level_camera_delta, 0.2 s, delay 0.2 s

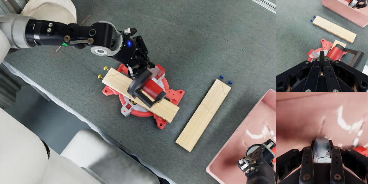R 403 1076 101, 27 95 13, 73 -29 61, 31. L 37 859 345, 61 79 -6, -9 0 -100, 0. Camera 1102, 0 96 29, 100 0 0

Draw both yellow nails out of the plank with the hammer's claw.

R494470502499498499469 L498497500512516501502
